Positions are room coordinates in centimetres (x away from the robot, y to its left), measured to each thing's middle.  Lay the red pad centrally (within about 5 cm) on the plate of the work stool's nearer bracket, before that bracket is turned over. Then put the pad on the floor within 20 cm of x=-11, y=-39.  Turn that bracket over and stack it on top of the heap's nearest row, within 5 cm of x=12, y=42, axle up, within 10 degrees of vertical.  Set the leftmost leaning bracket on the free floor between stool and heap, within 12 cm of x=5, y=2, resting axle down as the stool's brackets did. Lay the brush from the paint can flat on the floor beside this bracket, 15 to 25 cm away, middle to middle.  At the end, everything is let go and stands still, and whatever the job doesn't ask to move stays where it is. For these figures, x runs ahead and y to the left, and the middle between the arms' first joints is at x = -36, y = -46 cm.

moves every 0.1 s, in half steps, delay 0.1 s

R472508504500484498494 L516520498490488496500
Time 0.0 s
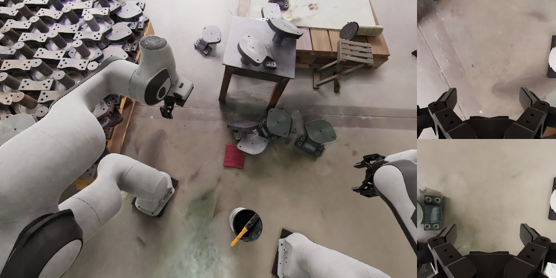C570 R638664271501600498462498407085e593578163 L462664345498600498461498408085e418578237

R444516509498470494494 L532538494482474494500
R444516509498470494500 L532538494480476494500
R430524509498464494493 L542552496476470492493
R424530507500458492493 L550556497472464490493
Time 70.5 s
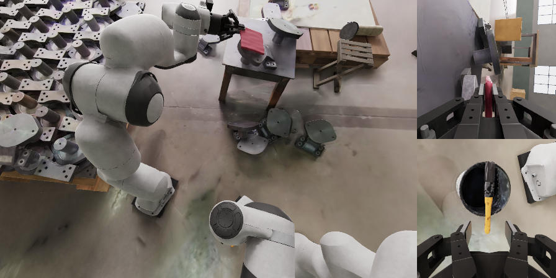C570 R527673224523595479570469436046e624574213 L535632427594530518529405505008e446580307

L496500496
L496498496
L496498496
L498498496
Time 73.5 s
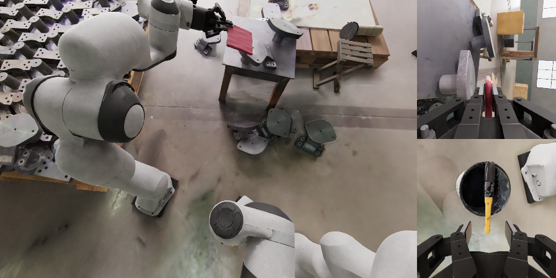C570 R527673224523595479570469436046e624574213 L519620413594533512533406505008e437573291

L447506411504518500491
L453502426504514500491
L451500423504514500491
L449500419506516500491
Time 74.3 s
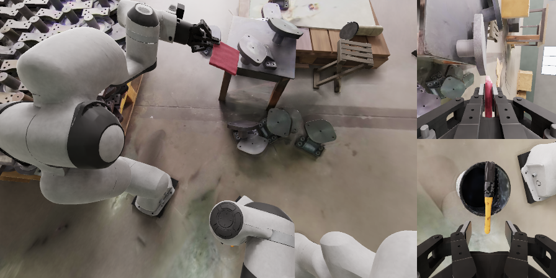C570 R527673224523595479570469436046e624574213 L505622393593536502536407501008e431570276

L445502413504516500491
L453500428504514500491
L453502426506514498491
L455504420506516498491
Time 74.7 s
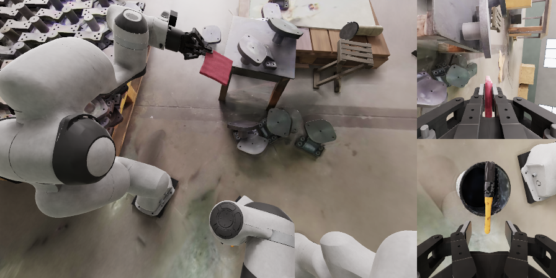C570 R527673224523595479570469436046e624574213 L498623383593537497537407499008e428570269

L451508415506518500491
L453516408506518500491
L455522406506520500491
L463522414506518498491
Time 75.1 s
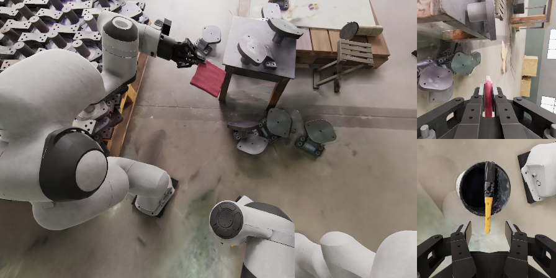C570 R527673224523595479570469436046e624574213 L492626371592539490539408496008e426571262

L473534416506520498491
L481542418506522500491
L487540428506520500491
L495548434506520500491
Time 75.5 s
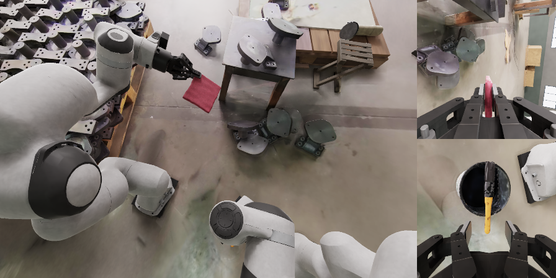C570 R527673224523595479570469436046e624574213 L489632359590541483540409492008e424572256

L501556436506520498491
L505558442506520498491
L515564444504522500491
L525568448504522500491
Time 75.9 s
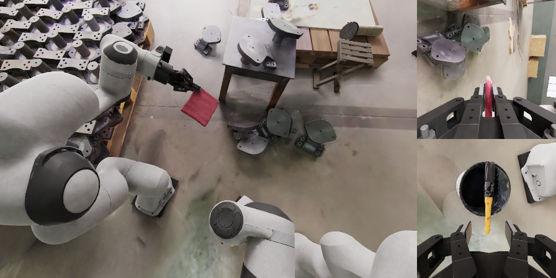C570 R527673224523595479570469436046e624574213 L488642351588542476541409489008e424572255

L533572452506524500491
L530556468506520500491
L530564474506518500491
L532570478506518502491
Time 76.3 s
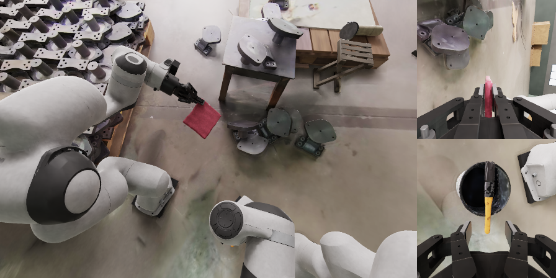C570 R527673224523595479570469436046e624574213 L492651343585543469540410485008e424572256

L536582474506520502491
L532570480506518502491
L534572480506518502491
L536574480506518502491
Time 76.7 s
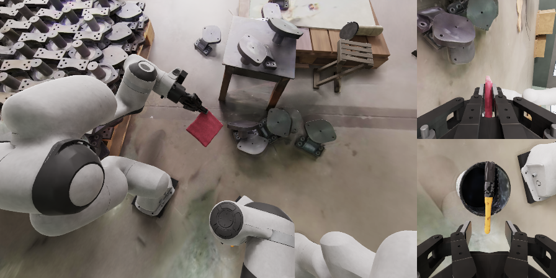C570 R527673224523595479570469436046e624574213 L496661338581545462541411481008e426571261

L538582476506520500491
L534568482504516500491
L536572480504516498491
L540574480504516498491
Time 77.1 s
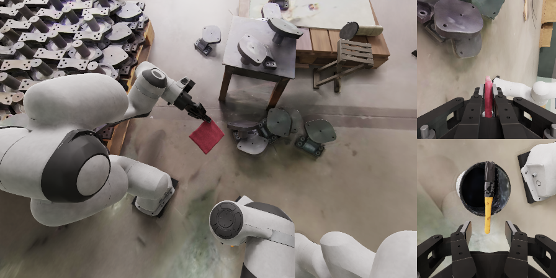C570 R527673224523595479570469436046e624574213 L499671333576547456541412477008e428570267

L544580476504516498491
L542566484504514498491
L544570484504512496491
L546574486504512496491
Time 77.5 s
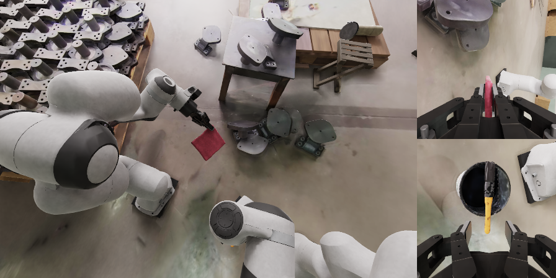C570 R527673224523595479570469436046e624574213 L503681328571549450542413473008e432570273

L548584481504512496491
L542570486502510496491
L544574486502508494491
L544578488502506494491
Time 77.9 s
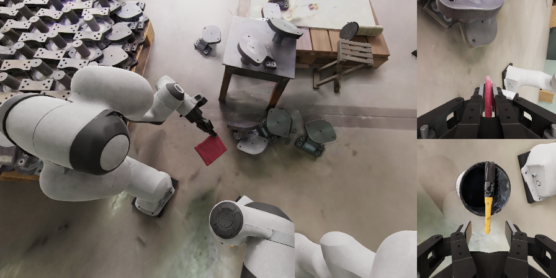C570 R527673224523595479570469436046e624574213 L506691323568551447541414470008e436571281

L548588485502506494491
L544574490502506494491
L544580490502506494491
L546584494502504494491
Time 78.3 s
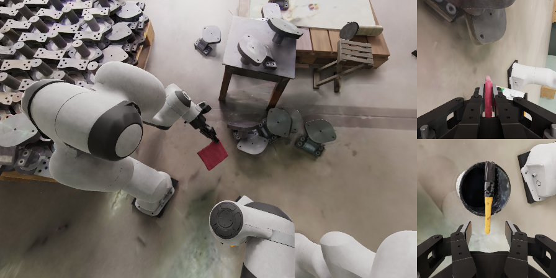C570 R527673224523595479570469436046e624574213 L510702319566551444541414469008e441573289

L550592495502502494491
L546580500502502494491
L542582504502502494491
L538580510502500494491
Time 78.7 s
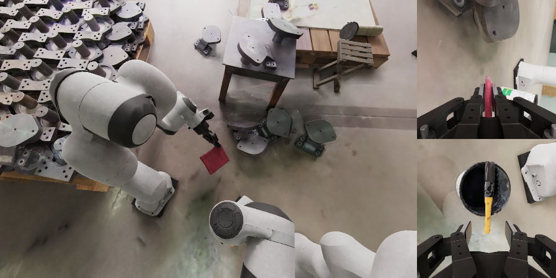C570 R527673224523595479570469436046e624574213 L512712316564551443540414468008e447576297

L534568514502498494491
L530562514502498492514
L528556516502500492500
L526542516502500492500
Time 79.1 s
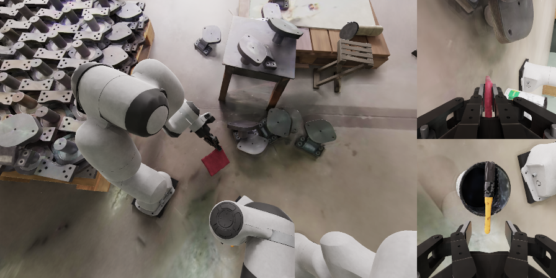C570 R527673224523595479570469436046e624574213 L513720315565551443540414468018e451580304

L526536516502498494506
L526532516502498494500
L526532516504498494512
L526534514504498494511
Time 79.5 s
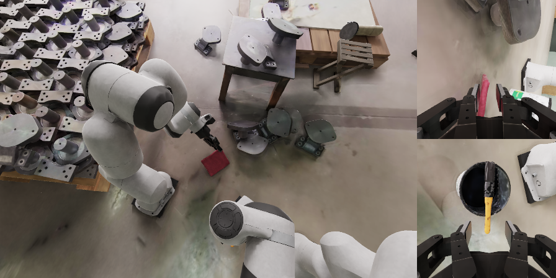C570 R527673224523595479570469436046e624574213 L513724316564551443540414469027e453583307

L526534514504498494508
L526536512502498494510
L526536512502498494510
L526536514502498494507
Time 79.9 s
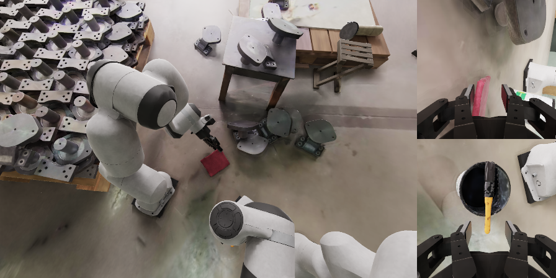C570 R527673224523595479570469436046e624574213 L514726316564551443540414469045e454584309

L526532514504498494500
L524526514504498492500
L524520512504498492500
L524516512504498494500
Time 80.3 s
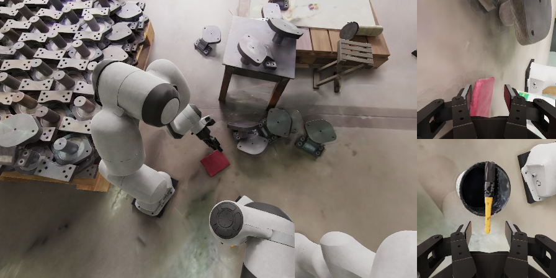C570 R527673224523595479570469436046e624574213 L514729316564551443540414469045e455586311

L524514512504498494500
L524512514504498494500
L522512510
L514510506
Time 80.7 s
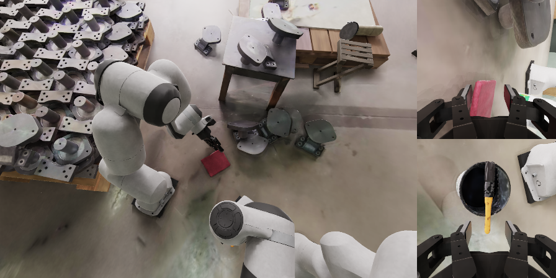C570 R527673224523595479570469436046e624574213 L516729317566550444539414468045e456587312

L506508504
L502504502
hold
hold
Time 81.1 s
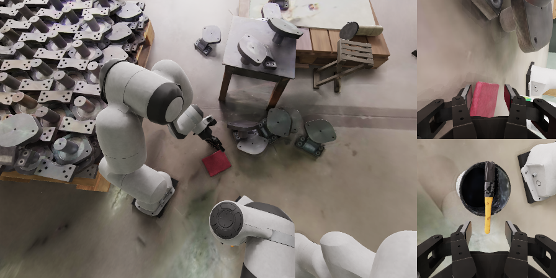C570 R527673224523595479570469436046e624574213 L517731318566550444538413467045e457588314

L498496500
L498496500
L498496500
L498496500
L498496500
L498496500
L498496500
L498496500
L498496500
L498496498
L498496498
L496498496
L496498496
L496500496
hold
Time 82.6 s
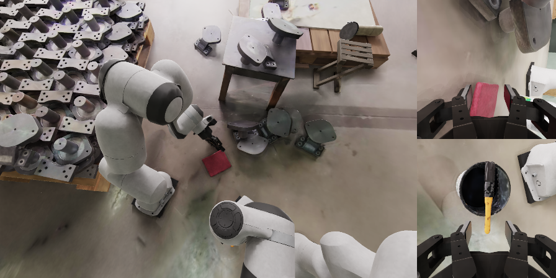C570 R527673224523595479570469436046e624574213 L517730318566550444538413467045e457588314

hold
hold
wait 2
L480500518
L460500534
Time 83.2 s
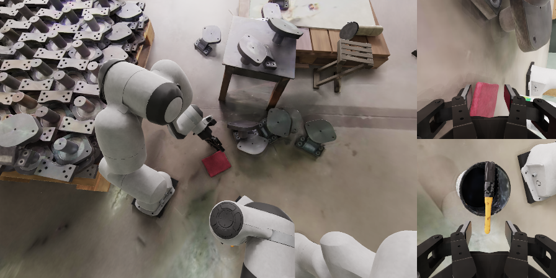C570 R527673224523595479570469436046e624574213 L516730318566550444538413467045e456587314

L446486547
L441470551
L450424545
L464384538494500496500
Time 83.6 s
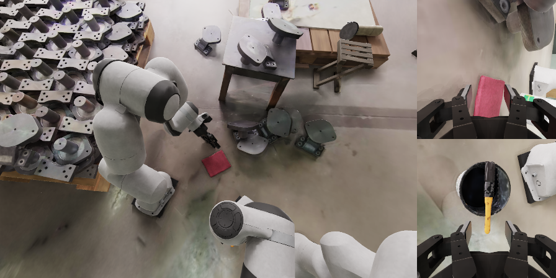C570 R527673224523595479570469436046e624574213 L508729324566552446539415466045e453585312

L478354546494492494500
L485340550496486494500
L489338562498476494500
L489342572498470494500
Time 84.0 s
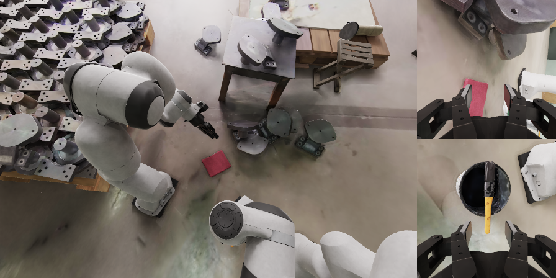C570 R527673224523595479570469436046e624574213 L508709334572550451539413469045e445578301

L491346578496464492500
L493350582496462490500
L497352584496460488500
L499352586496460488500
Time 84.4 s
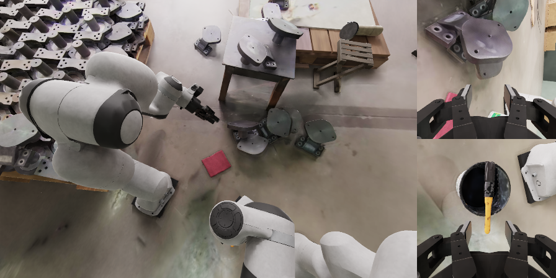C570 R527673224523595479570469436046e624574213 L507687348581548466542412476045e437572287

L501352588496460488500
L503352594496460488500
L503366590498462490500
L501384586498464494500
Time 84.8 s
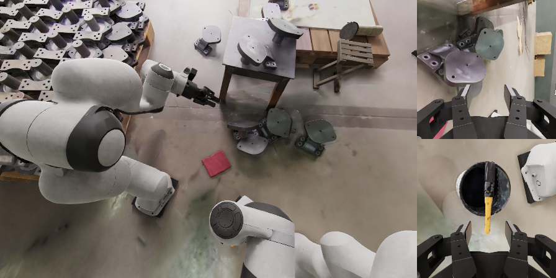C570 R527673224523595479570469436046e624574213 L508666361589542483540410485045e431570276

L501386592498462494500
L503382600498460492500
L505376614498452490500
L509372624500444490500
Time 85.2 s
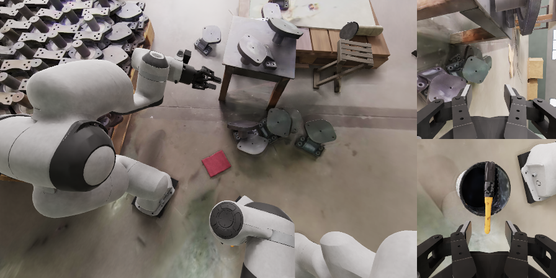C570 R527673224523595479570469436046e624574213 L508648375592538503538408493045e429570269

L517394624500442490505
L525416618498440488505
L547454604498452490500
L565486591496464494500
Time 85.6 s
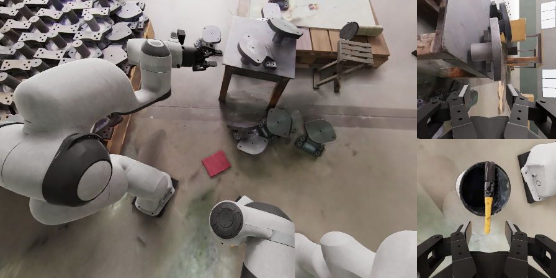C570 R527673224523595479570469436046e624574213 L510632391589532532533406502050e430570266

L583512579496478496500
L591528575496488500500
L583532567
L571532561
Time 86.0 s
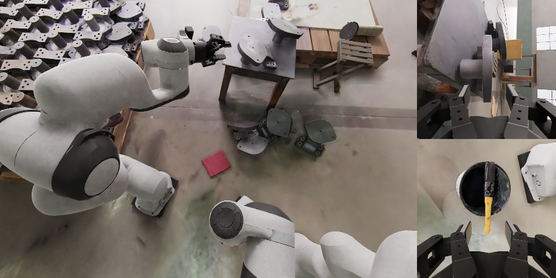C570 R527673224523595479570469436046e624574213 L521633398587531539530405508050e433570272

L549522549
L528514540
L516506532
L512504526
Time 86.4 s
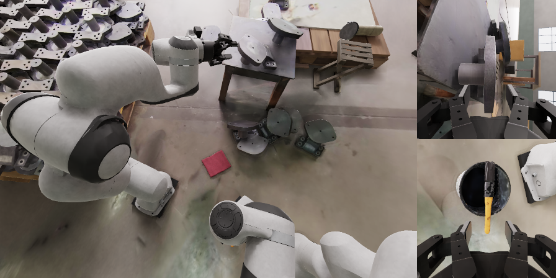C570 R527673224523595479570469436046e624574213 L525636402586532539531405509050e436571278

L510502522
L510504520
L510504518
L508506514
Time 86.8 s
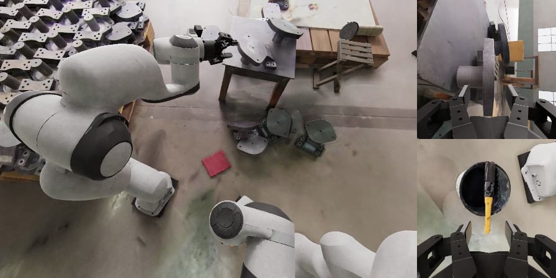C570 R527673224523595479570469436046e624574213 L526636403586532539531405508050e437571279

L506504508
hold
hold
L496496498
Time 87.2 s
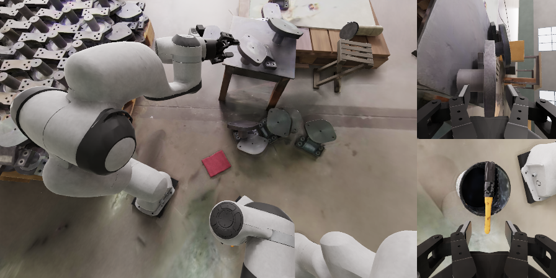C570 R527673224523595479570469436046e624574213 L527637405586532539532405507050e438571281

L494496498
L496498496
L496498496
L496498496
L496498496
L498498496
L498498494
L498498494
L498500494
L498500494
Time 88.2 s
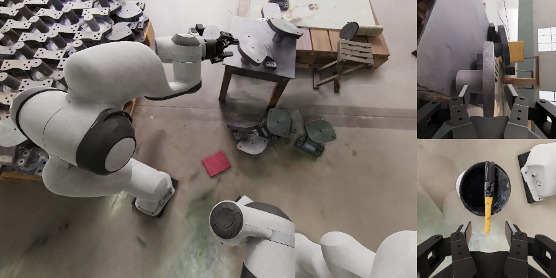C570 R527673224523595479570469436046e624574213 L527636405586531540531405507050e438571281

L498502494
L498502496
L498502496
hold
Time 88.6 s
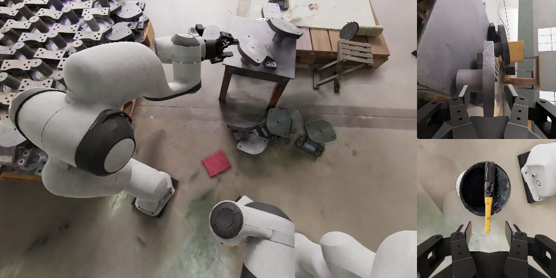C570 R527673224523595479570469436046e624574213 L526636404586532540531405507050e438571280

hold
hold
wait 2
L524506506502500498500
L546514512504498498500
